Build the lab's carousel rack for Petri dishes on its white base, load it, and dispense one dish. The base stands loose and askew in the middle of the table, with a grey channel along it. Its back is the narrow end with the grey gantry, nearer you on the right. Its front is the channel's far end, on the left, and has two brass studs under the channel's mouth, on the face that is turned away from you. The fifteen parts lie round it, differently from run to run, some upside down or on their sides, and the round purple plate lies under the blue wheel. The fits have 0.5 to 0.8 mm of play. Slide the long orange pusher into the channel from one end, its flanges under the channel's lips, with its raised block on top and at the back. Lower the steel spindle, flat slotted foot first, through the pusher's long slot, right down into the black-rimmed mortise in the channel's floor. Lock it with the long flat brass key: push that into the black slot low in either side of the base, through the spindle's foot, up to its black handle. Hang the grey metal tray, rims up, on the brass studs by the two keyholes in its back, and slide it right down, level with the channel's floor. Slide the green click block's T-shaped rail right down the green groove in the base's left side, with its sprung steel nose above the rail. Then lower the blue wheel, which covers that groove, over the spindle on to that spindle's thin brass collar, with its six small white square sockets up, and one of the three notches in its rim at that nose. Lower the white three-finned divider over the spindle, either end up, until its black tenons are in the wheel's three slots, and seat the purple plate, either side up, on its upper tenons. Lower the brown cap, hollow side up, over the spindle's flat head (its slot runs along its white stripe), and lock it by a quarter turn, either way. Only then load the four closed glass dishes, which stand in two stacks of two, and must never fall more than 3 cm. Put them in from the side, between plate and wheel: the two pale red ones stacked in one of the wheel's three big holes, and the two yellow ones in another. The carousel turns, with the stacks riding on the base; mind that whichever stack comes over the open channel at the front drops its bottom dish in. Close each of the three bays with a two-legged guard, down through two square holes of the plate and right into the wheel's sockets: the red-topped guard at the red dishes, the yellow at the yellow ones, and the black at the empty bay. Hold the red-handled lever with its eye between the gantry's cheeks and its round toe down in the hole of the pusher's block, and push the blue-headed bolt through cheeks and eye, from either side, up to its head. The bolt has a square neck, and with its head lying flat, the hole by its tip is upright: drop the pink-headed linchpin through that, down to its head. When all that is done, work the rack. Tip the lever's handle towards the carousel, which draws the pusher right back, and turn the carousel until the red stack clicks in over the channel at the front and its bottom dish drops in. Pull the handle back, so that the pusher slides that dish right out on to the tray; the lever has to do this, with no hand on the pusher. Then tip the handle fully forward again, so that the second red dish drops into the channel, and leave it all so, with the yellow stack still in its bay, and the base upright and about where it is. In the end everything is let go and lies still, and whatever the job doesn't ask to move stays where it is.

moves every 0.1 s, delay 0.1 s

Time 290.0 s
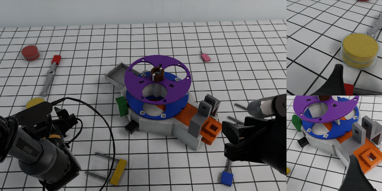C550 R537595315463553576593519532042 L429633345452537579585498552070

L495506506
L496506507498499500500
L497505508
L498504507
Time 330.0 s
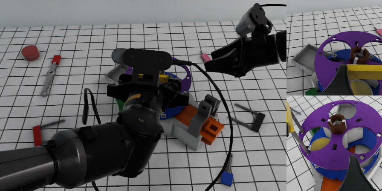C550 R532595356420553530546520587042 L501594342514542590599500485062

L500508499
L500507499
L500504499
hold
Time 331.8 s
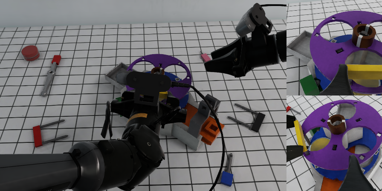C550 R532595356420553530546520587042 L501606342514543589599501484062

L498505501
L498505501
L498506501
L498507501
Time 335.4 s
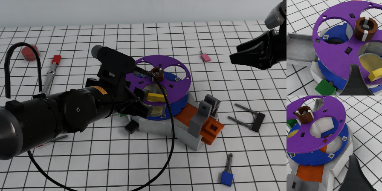C550 R547596362423553536552520583042 L492604341544561566584499445036

L489487496493499505489
L490488498494497504489
L491488499494496503489
L494490503497497501489
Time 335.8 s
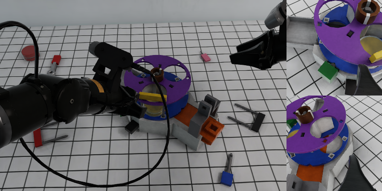C550 R547596362423553536552520583042 L489604339540569560584498446022

L498491506499498500489
L501494508500498499491
L503496508500498499493
L502495507
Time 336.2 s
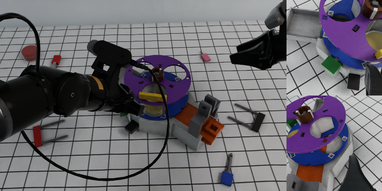C550 R547596362423553536552520583042 L488605340537573558586497449006

L502492505
L502489505
L502488505503500499505
L502488504503500499505
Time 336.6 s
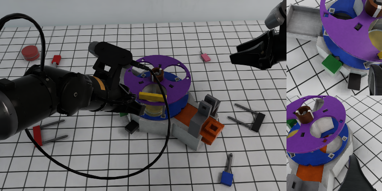C550 R547596362423553536552520583042 L488606340536573557586497449001

L502489504503500499505
L501490503502500499505
L501492502
L501495501
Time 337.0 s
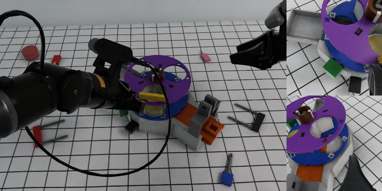C550 R547596362423553536552520583042 L488604341537572558586497449001

L500497500
L500498500
hold
hold
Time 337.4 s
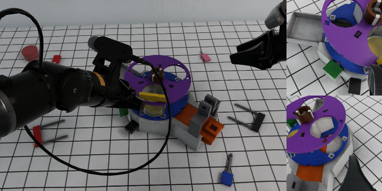C550 R547596362423553536552520583042 L488603341537572559586497449001

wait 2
L504505505
L508511510
L510515513
L511518514501499500500
L509512510
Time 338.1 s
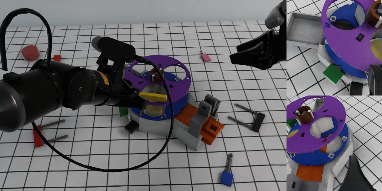C550 R547596362423553536552520583042 L489607344536572559587497450001

L507506505
L505502502501499499500
L505502501
L504502501
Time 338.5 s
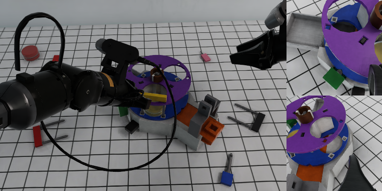C550 R547596362423553536552520583042 L490608345535572560587498451001

L504502500501499500500
L503502500
L503502499500498500500
L501503499
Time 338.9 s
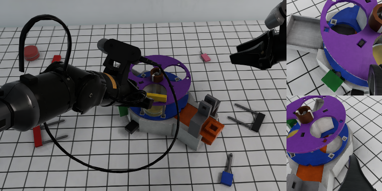C550 R547596362423553536552520583042 L491608346535571561588498452001

L501502499
L500502499499499500500
L500501498
L500501498499498500500
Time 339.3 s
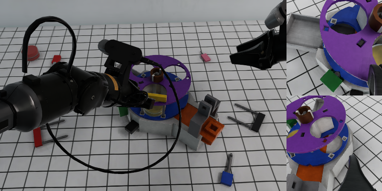C550 R547596362423553536552520583042 L492608346534571561588498453001

L500501498
hold
L500501498
L500501498499498500500
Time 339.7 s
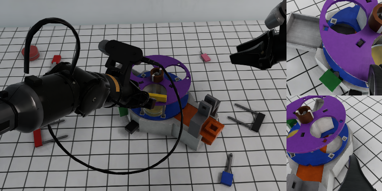C550 R547596362423553536552520583042 L492608346534571561589497454001

L500501498
hold
L500501499500499501500
L500500499500499500500
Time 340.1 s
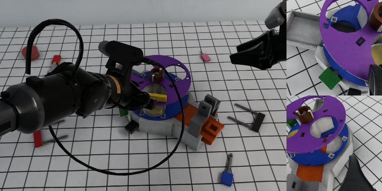C550 R547596362423553536552520583042 L492609345533572562590497456001

L500500499500498500500
L501500498500497499500
L503500498499497499500
L505501496497495497500
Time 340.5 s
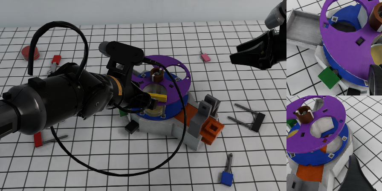C550 R547596362423553536552520583042 L492608345531572562591497458001

L506501495496493495500
L509500494494491493500
L512499494494490492500
L517498493493488490500
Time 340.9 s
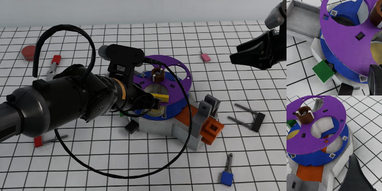C550 R547596362423553536552520583042 L493609343530573561594489467001

L521499493492486488500
L525499493491485487500
L526499495490485487500
L524498497490484487500
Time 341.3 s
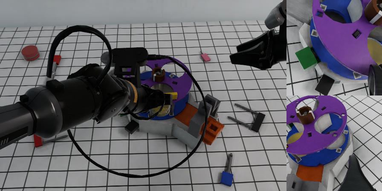C550 R547596362423553536552520583042 L499609341528576559596476485001

L524498499491483487500
L525498500491482487500
L525498501491482487500
L524497504491483487500
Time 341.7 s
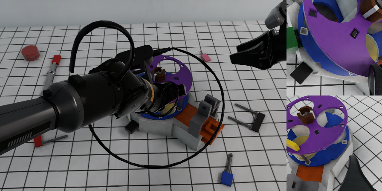C550 R547596362423553536552520583042 L506610340526578556593463508001

L524497505492483487500
L523497507492482487500
L523497508491482487500
L522497510491481487500
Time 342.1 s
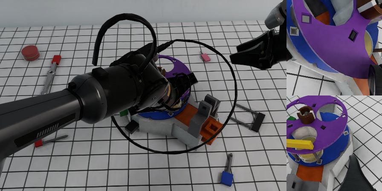C550 R547596362423553536552520583042 L512610342525580554584454529001

L521497511491481487500
L520497512492481488500
L519497513492482488500
L517497515492482488500
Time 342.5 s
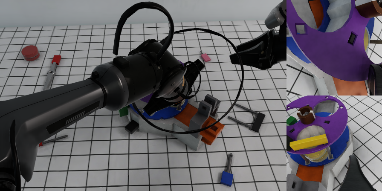C550 R547596362423553536552520583042 L517610345523582552572449548001

L515497516492481488500
L510497512495487491500
L507498512496488492500
L506498513496489493500
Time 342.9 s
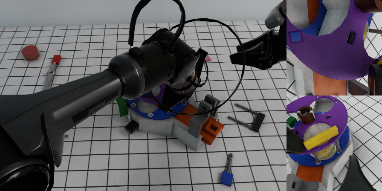C550 R547596362423553536552520583042 L521610349523584550555447565001

L505497512497490494500
L504497511497491494500
L503497511497491495500
L503497512497491495500
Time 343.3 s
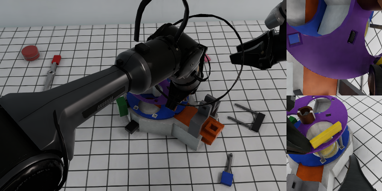C550 R547596362423553536552520583042 L523610351522585548547447571001

L503497513498491494500
L502498512498492495500
L502497512498492495500
L500498509499494496500
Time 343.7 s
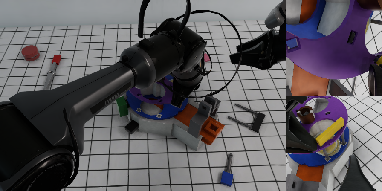C550 R547596362423553536552520583042 L524610354521585547537448577001

L500497507500497497500
L499498506
L499497506
L500498506
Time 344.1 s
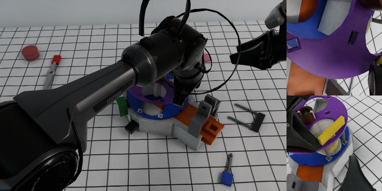C550 R547596362423553536552520583042 L524610354521586547534449579001

L500497506
L500497506
L500498505
L500498503
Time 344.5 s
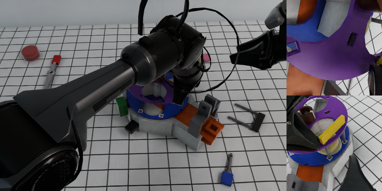C550 R547596362423553536552520583042 L524610355522585547533448579001

L500499502
hold
hold
hold
